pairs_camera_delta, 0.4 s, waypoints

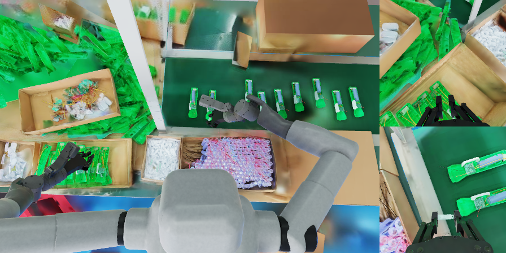R 90 -33 1161, -48 10 87, 34 -90 28, 27. L -407 117 1046, 43 -35 83, 80 57 -18, 12. Camera 1210, 0 -29 -96

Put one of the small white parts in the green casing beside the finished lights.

R: position x=+17 y=-59 z=+67 rotation rx=+0.2 ry=+0.6 rz=+0.8 grip=-27 | L: position x=+0 y=+0 z=+0 rotation rx=-0.1 ry=+0.1 rz=+0.0 grip=-1
